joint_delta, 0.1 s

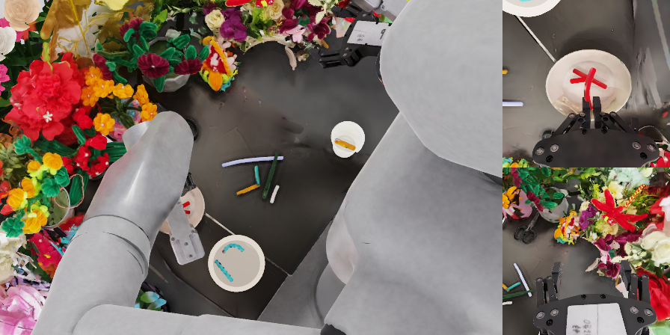R joints -57 13 1 -129 7 15 0, 268 -226 229, 82 11 -56, 15 -99 3, 70. L joints -57 20 107 -71 71 -45 -36, 348 98 53, 0 0 -100, 53 85 0, 4. Camera 63 261 1249, 17 -23 -96, -81 -59 0

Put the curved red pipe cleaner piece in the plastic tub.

L506495501510503505503511
